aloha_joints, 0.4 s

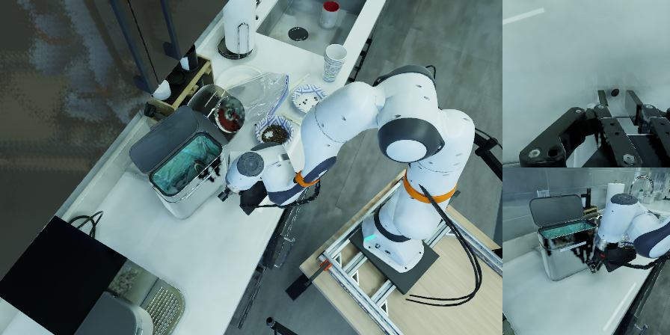R joints 18 16 16 -136 -43 162 65, 449 331 19, 29 4 -96, -13 99 0, 27. Camera 49 576 1105, 35 -30 -89, -65 -76 0
[0.321, 0.280, 0.284, -2.369, -0.751, 2.827, 1.136, 0.31]

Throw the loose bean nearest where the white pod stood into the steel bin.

[0.337, 0.295, 0.267, -2.357, -0.754, 2.830, 1.140, 0.32]
